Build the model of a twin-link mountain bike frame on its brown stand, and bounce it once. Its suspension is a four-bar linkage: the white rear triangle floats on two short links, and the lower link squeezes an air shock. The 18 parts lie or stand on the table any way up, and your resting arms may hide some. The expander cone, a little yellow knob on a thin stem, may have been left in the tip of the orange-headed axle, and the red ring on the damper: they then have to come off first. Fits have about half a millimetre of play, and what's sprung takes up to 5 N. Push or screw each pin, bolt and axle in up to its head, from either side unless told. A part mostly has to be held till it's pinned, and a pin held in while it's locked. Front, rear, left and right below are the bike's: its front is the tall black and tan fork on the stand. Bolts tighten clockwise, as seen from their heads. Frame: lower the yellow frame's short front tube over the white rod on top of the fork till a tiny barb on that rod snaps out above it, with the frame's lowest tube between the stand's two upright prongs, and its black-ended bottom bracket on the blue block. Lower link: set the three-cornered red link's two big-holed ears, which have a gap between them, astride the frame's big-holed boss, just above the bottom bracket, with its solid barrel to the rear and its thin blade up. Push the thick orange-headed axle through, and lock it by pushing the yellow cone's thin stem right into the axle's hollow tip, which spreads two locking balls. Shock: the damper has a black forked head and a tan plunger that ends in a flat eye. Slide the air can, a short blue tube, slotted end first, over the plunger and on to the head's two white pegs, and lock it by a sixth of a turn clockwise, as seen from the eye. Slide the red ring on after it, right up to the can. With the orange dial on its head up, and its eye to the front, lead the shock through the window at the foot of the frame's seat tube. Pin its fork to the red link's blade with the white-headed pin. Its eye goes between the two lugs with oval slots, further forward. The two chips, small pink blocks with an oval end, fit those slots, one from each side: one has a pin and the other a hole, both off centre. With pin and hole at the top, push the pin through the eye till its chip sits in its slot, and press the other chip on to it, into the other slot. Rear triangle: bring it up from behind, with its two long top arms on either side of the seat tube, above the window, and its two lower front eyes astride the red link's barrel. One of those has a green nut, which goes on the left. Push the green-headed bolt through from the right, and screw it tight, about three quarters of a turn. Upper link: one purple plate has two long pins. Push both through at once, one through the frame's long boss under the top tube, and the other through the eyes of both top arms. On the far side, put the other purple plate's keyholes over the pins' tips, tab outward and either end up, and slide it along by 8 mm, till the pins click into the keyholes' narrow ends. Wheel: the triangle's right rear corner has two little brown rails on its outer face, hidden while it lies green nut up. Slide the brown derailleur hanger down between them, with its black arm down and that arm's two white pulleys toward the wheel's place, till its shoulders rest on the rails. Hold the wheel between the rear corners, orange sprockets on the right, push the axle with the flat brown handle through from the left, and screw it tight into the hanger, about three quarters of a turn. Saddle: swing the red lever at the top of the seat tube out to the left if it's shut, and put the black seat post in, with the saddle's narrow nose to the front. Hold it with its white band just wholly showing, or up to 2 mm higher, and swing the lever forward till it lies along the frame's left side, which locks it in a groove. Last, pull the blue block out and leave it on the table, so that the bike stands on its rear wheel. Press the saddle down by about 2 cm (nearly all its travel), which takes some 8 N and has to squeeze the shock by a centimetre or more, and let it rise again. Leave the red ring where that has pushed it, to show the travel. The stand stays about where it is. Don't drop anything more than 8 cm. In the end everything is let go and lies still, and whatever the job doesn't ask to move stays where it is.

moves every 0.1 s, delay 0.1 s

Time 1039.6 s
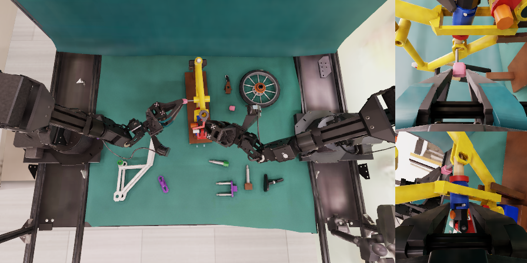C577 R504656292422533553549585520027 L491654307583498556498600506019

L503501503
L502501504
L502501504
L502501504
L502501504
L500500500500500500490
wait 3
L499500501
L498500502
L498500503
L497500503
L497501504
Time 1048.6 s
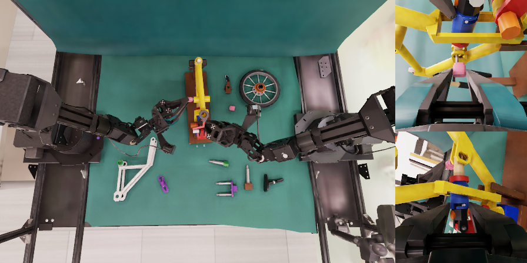C577 R504656292422533553549585520027 L495654309583498556499600505019

L505500500
L505500500
L505500501
L504501500
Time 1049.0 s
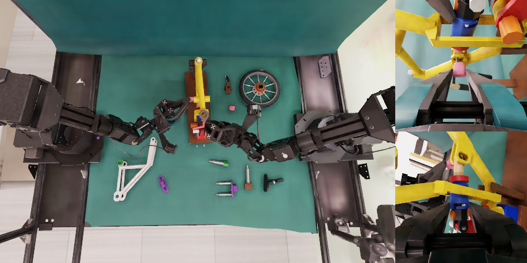C577 R504656292422533553549585520027 L496654309583498556499600505019

L503500500
hold
hold
hold
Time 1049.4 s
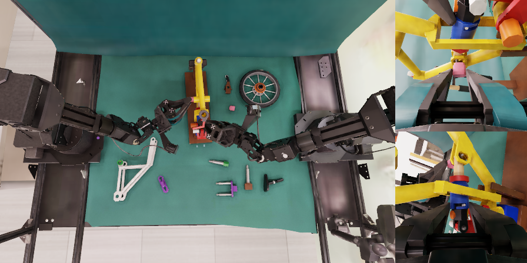C577 R504656292422533553549585520027 L497654309583498556499600505019

hold
L502500500
L503500500
L503500500
L503500500
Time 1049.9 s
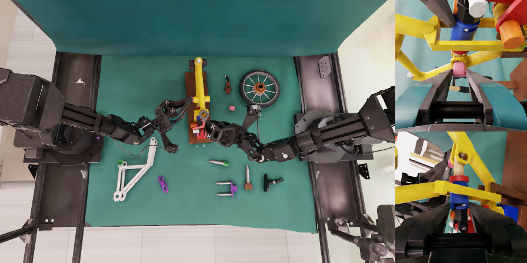C577 R504656292422533553549585520027 L498654309583498556499600505019

L503500500
L503499500
L503500500
L500500500
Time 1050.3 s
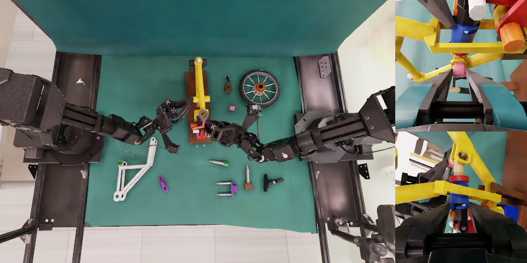C577 R504656292422533553549585520027 L498654309583498556499600506019

L500500500
L500500500
L498501499
L498499499
L497500499
L497500499
R500500500500500500514 L497500499
R500499500501500500510 L497500499
R500499500501500500508 L497500499
L497499499
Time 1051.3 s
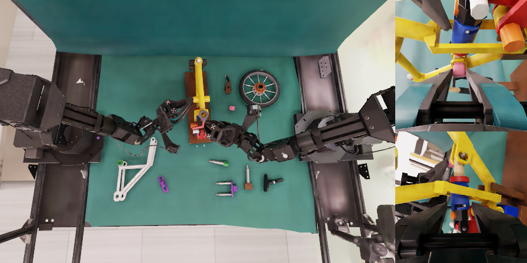C577 R504656292422532553549585520037 L498654309583498556498600506019

L498498499
L499497499
L499498499
L500498500
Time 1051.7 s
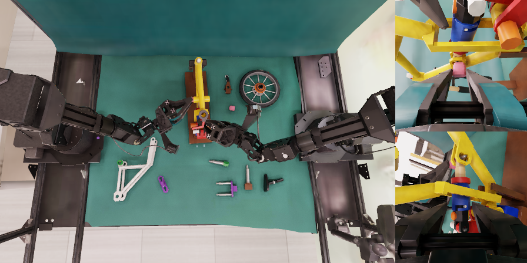C577 R504656292422532554549585521037 L498654309583499556498600506019

hold
L500498500
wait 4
L500500499
L501500499
L501500498
L501500500
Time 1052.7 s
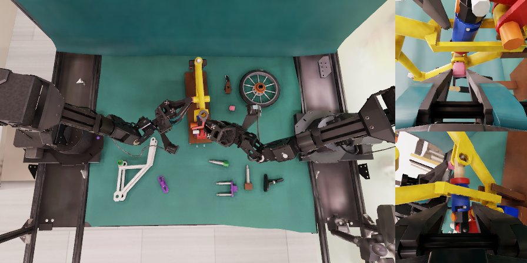C577 R504656292422532554549585521037 L498654309583498556498600506019

L502499500
L502500501
L502500501
L503500501
L503501501
L503500501
L504500501
L504500501
L504500501
L503501501
L503501500
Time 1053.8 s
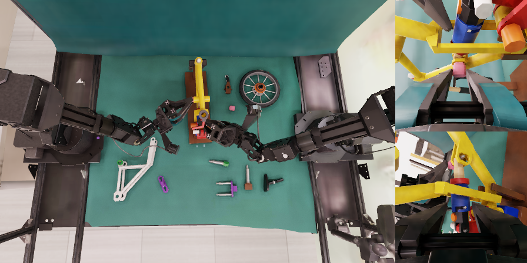C577 R504656292422532554549585521037 L498653309583498556499600505019

L503501500
L502501500
L502500499
hold
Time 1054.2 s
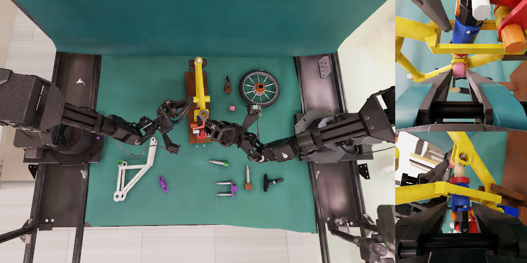C577 R504656292422532554549585521037 L499654309583498556499600505019

hold
L500501499
L500502499
L500502499503500501490
L500502499505499501490
L500502499506499501490
L500502500506498501490
L501502499501499501490
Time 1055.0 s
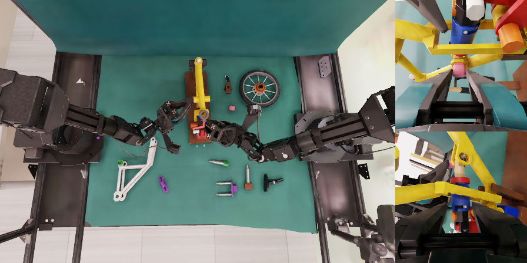C577 R504656292422532554549585521037 L499654309582496557499600510019

L501502499496500501490
L501501499493500500490
L500501499491500500490
L500502499491500500490
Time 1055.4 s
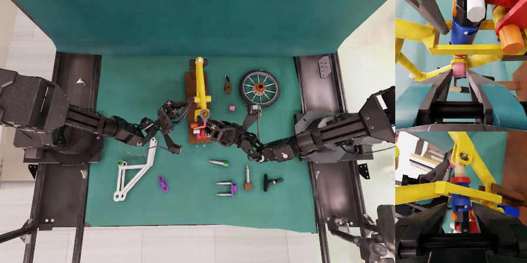C577 R504656292422532554549585521037 L499654309582498558499600506019

L499502499492501500490
L500501499497501500490
L500501499502501501490
L500501498504500501490
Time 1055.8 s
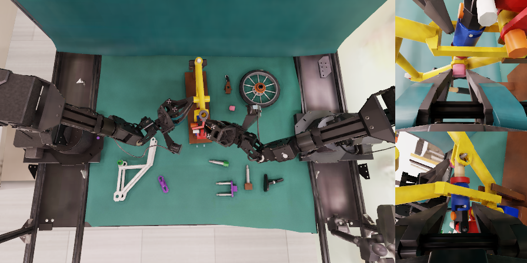C577 R504656292422532554549585521037 L499654309582500558499600501019

L500502498504500501490
L500502499
L500502499
hold
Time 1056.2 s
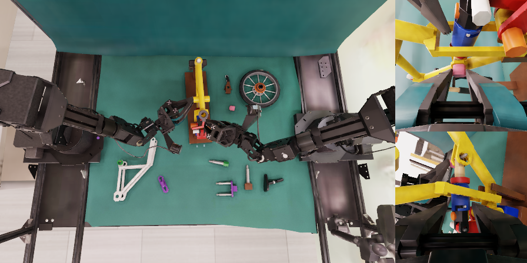C577 R504656292422532554549585521037 L499654309582498558498600505019

L500502499
L500502499
L500502499
L500502499
L500502499
L500502499
L500502499
R505499497 L500502499
R510496494 L500502499
R517492488
R521489485 L500502499
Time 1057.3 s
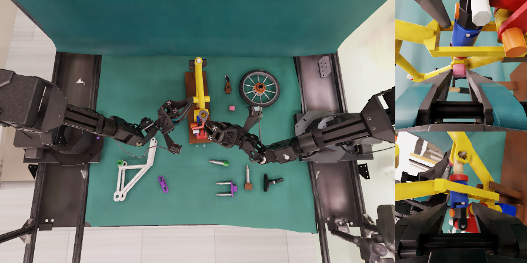C577 R506656290422532554549584521037 L499654309582498558498600505019

R518480478494499500500 L500502499
R514473472489497499500
R509465466484493499500 L500502499
R504461461481491500500
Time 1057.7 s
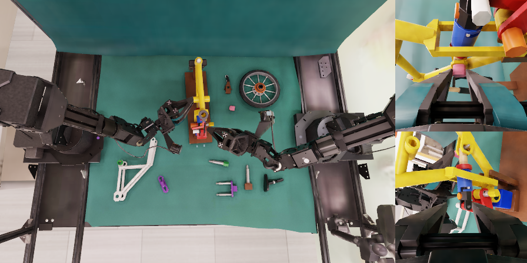C577 R513648281421539547551585516037 L499654309582498558498600505019

R503457458481488502500 L500502499
R504455456482487503500
R505453457482486505500
R506451457483485506500
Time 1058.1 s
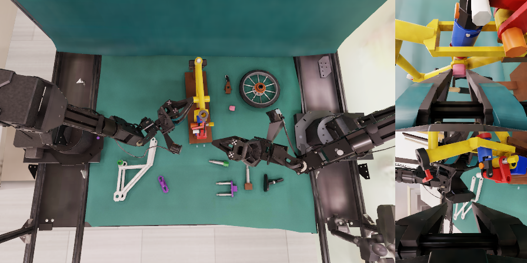C577 R514636269415545529549587507037 L499654309582498558498600505019

R509450460484485506500 L500502499
R510447461485485507500 L500502499
R513446462485484509500
R514444464485484510500
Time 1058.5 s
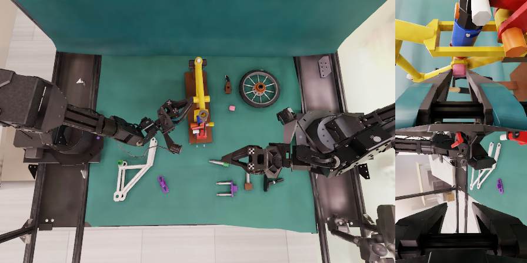C577 R518619256410542506542591500037 L499654309582498558498600505019

R517442466486484511500
R519441468486484511500
R520441474489485512500 L500502499
R519441479491486514500 L500502499
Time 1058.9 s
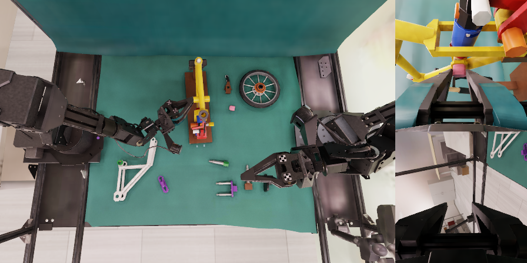C577 R525601245406531483532594493037 L499654309582498558498600505019

R505463498501493512500
R492482514510499510500 L500502499
R482498527516504508500 L500502499
R479505533518507507500 L500502499
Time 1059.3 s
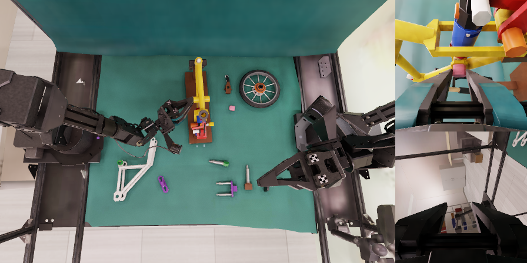C577 R527590245405519477520598499037 L499654309582498558498600505019

R479511533520507505500 L500502499
R481514532520506503500
R482515533521505502500 L500502499
R483515534521505502500 L500502499
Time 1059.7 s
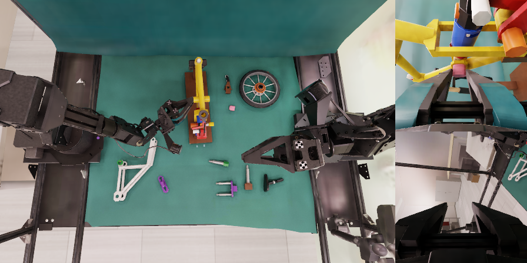C577 R521593258402517491514596524037 L499654309582498558498600505019

R485515534521505501500 L500502499
R487516534521504500500
R488518534521504499500 L500502499
R489518534521504498500
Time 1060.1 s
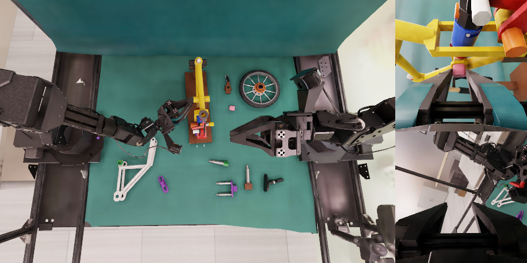C577 R517597268401516500514589544037 L499654309582498558498600505019

R491519534521504497500
R492520534521503496500 L500502499
R493520535521503495500 L500502499
R495521536520503494500
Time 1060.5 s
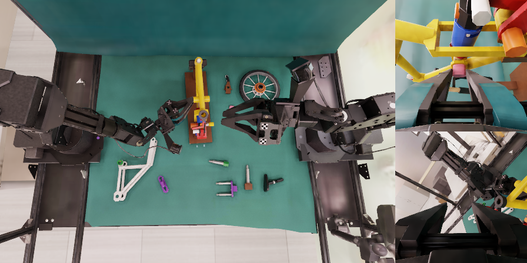C577 R514603280402518509519574564037 L499654309582498558498600505019

R496522536519503494500 L500502499
R498523536519502493500
R500524536519502492500 L500502499
R501525536519502491500
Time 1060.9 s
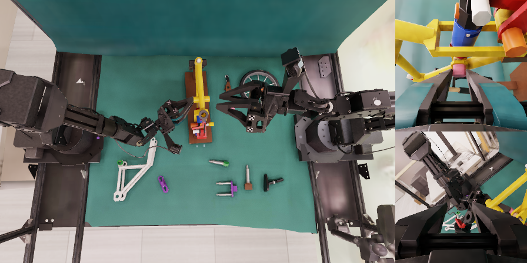C577 R513609292404521517526554580037 L499654309582498558498600505019

R503526536519502490500
R505526536518501489500 L500502499
R507527537517501488500 L500502499
R508528537516501488500
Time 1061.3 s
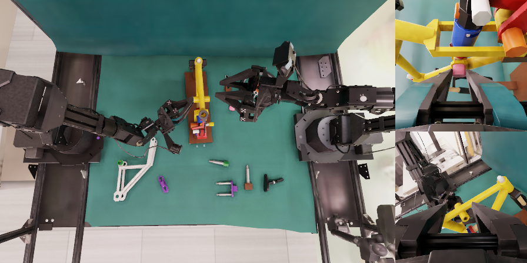C577 R514617303407527524532530590037 L499654309582498558498600505019

R511529535515501488500
R512529535514501487500 L500502499
R509521524509501491500 L500502499
R510524521505501491500
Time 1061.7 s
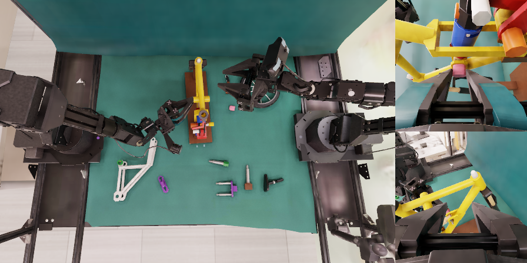C577 R518626315411534531535506593037 L499654309582498558498600505019

R512530519503501489500 L500502499
R513533520502501488500 L500502499
R515535518498502489500
R516538513494502489500 L500502499
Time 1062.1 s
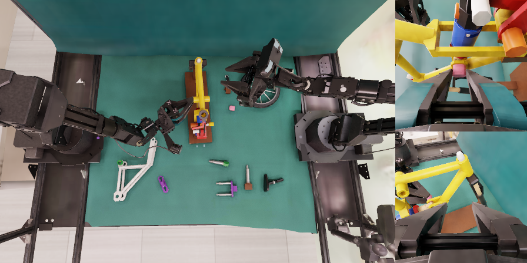C577 R521635321416542533535495594037 L499654309582498558498600505019

R516541512491503488500 L500502499
R517542509491502488500 L500502499
R519542507491502487500 L500502499
R519542504491501487500
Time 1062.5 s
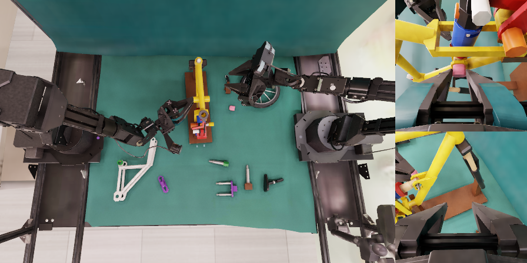C577 R527650324423557530535498594037 L499654309582498558498600505019

R518541498493498486500 L500502499
R517542493493495485500
R515535493494496488500 L500502499
R516534491493496488500 L500502499
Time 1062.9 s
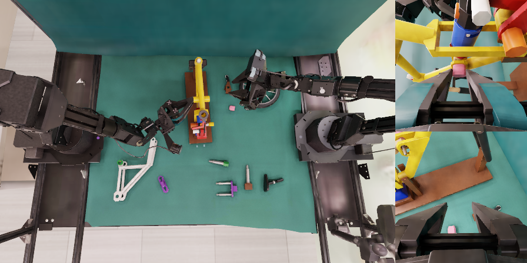C577 R532662322431569523530498595037 L499654309582498558498600505019

R517533490493495488500
R516530491493496489500
R516525492494497490500
R515522493495497491500 L500502499
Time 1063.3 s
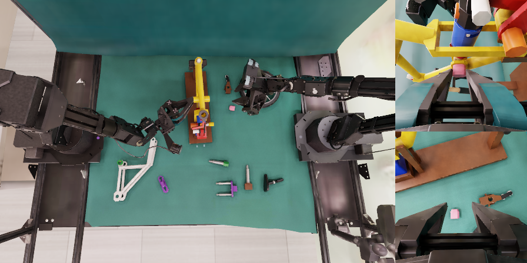C577 R536672319440579514522500598037 L499654309582498558498600505019

R514519494495498492500
R512516496495500493500 L500502499
R509513497496500495500 L500502499
R508511497496501496500
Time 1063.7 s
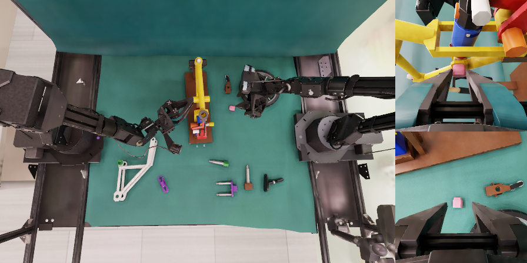C577 R540678316447584508517501599037 L499654309582498558498600505019

R508510498496501496500 L500502499
R508509497496501496500
R509509498496501496500
R509510498496502496500
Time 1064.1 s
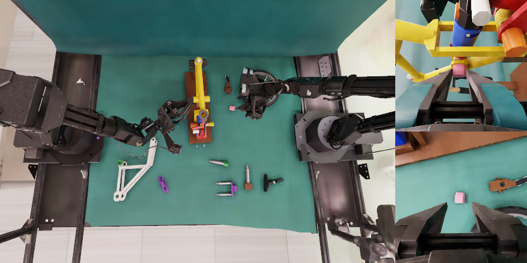C577 R541680315450586505514502599037 L499654309582498558498600505019

R507507499497502498500
R505505500497503499500 L500502499
R504503500498503499500 L500502499
R503503501498503499500 L500502499
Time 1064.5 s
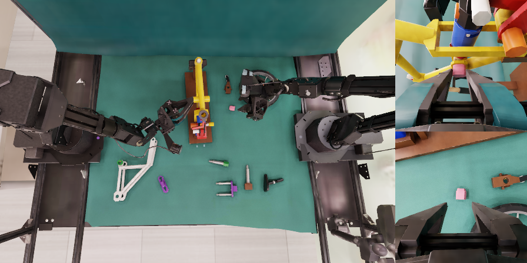C577 R542681315451587504513503599037 L499654309582498558498600505019

R503503501498503499500 L500502499
R502502500498503500500 L500502499
R502502501498503500500
R502501501
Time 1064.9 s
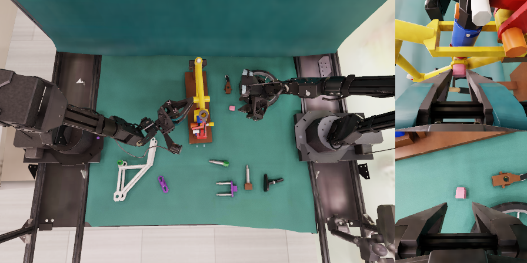C577 R543682315452587504515503599037 L499654309582498558498600505019

hold
hold
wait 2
R498500497498499496500 L500502499
R496501495497499493500 L500502499
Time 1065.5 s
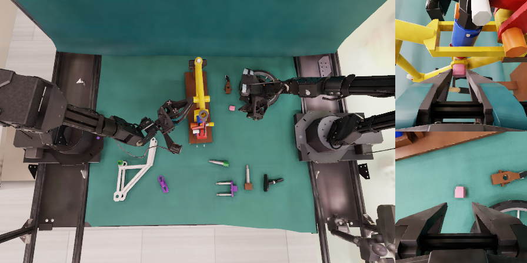C577 R544683315453588503517505598037 L499654309582498558498600505019

R494499496498498494500 L500502499
R493498498500497491500
R493498500500499487500 L500502499
R494497503502499488500
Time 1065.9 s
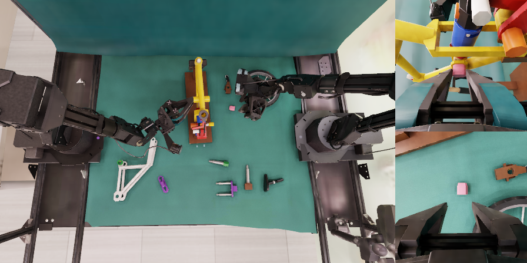C577 R543684314465594500520507598037 L499654309582498558498600505019

R496496505504499490500
R496496504503499494500
R495496502502498498500
R494496501
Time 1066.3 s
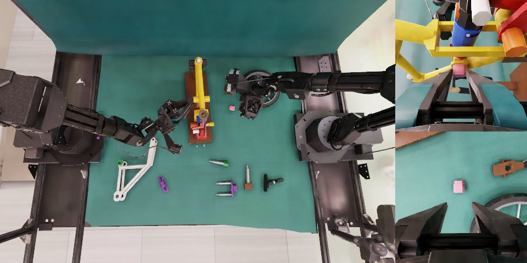C577 R544684315475597502522504598037 L499654309582498558498600505019

R494496500 L500502499
R494496500
R494496500
R496497499 L500502499
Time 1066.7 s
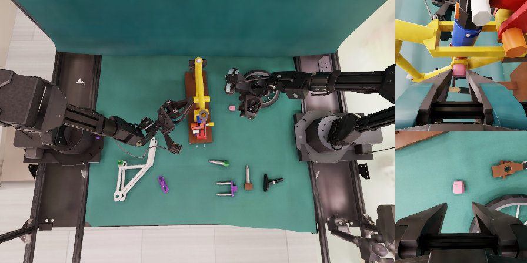C577 R543683315474597502521503598037 L499654309582498558498600505019

R498498500
R498498500
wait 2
L500502499
hold
R498505500500500497500
R497510500500500494500 L500502499
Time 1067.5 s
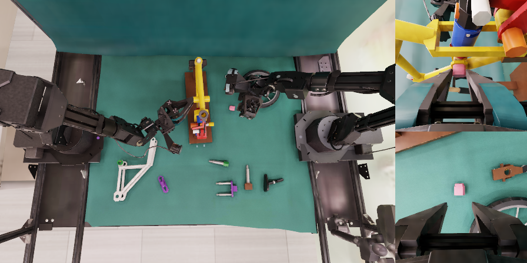C577 R542683315474596503520503598037 L499654309582498558498600505019

R496515500500500492500
R496516500500500492500 L500502499
R497516500499500494500
R498515500499500497500
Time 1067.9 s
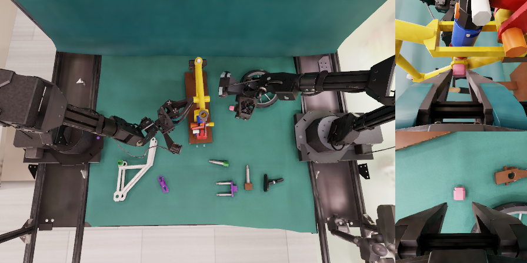C577 R540687315481598503519501598037 L499654309582498558498600505019

R499511501
R499510501
R499509501
R499509501 L500502499
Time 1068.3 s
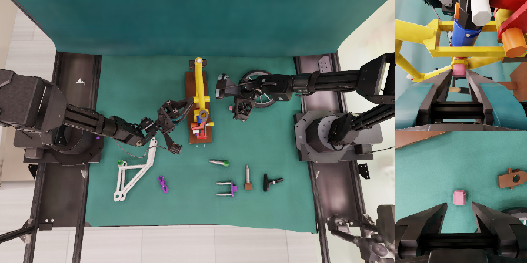C577 R540691315483599502519501598037 L499654309582498558498600505019

R500509500
R500508500
R501506500
R501505499
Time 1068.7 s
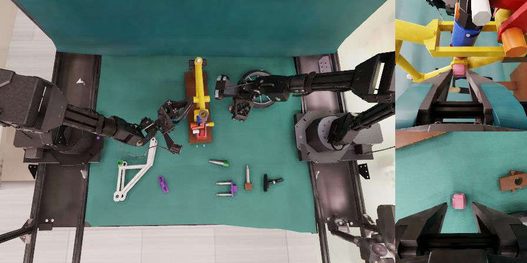C577 R539693316483598502519501598037 L499654309582498558498600505019

R501504499
R502503499
R502502499
R501502499
R502502500
R502502500
R502502500
R502501500
hold
R501501500500500500464
